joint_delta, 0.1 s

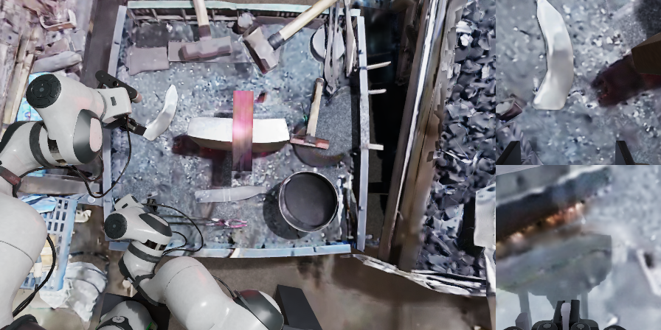R joints 50 67 14 -75 -20 140 -23, 342 324 21, 0 1 -100, 100 7 0, 8. L joints 5 24 4 -109 -7 135 33, 639 373 285, 7 -6 -100, -35 -94 4, 78. Camera 506 -10 1160, 8 1 -100, 17 -99 0

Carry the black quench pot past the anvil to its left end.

R498497500496500500500495 L500500500500500500500497
